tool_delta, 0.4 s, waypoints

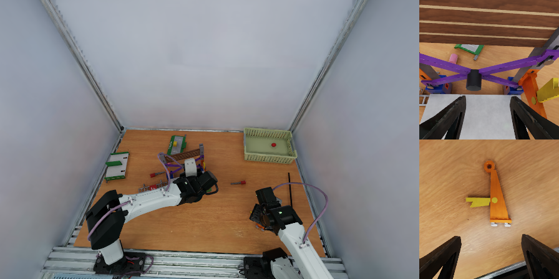R 228 792 209, 7 97 24, 87 6 -49, 65. L -89 742 407, -19 53 83, 97 -5 26, 49. Camera 895, 0 77 63, 100 0 0

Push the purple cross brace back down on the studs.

R484512508494494499501 L495483510509504507499
